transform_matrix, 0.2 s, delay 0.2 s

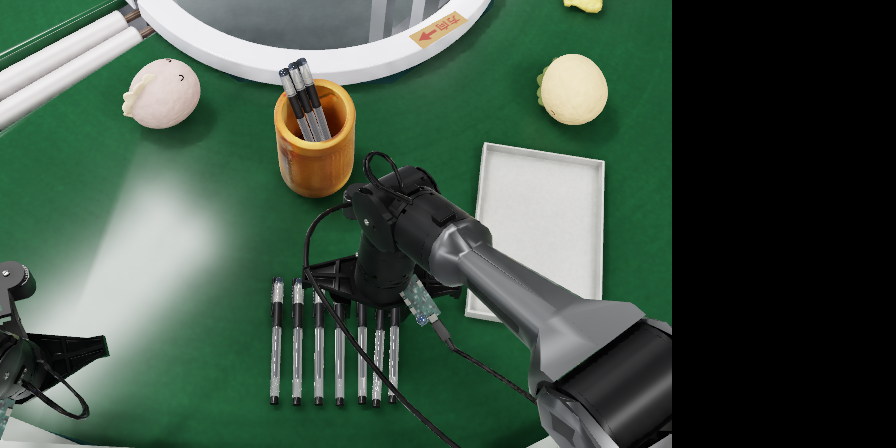R 312 -67 42, -6 3 -100, 5 100 2, 56. L 227 286 76, 23 12 -97, -30 95 5, 9. Camera 7 -9 850, 45 -1 -89, 0 -100 2
right matrix: -0.997 0.051 -0.060 0.312 0.050 0.998 0.028 -0.067 0.062 0.024 -0.998 0.042; gripper: 0.056
left matrix: -0.928 -0.295 0.229 0.227 -0.274 0.954 0.120 0.286 -0.254 0.049 -0.966 0.076; gripper: 0.009

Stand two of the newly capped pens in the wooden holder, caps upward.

right matrix: -0.994 0.045 -0.101 0.302 0.045 0.999 0.004 -0.072 0.101 -0.001 -0.995 0.040; gripper: 0.058
left matrix: -0.928 -0.295 0.228 0.227 -0.274 0.954 0.121 0.286 -0.253 0.050 -0.966 0.076
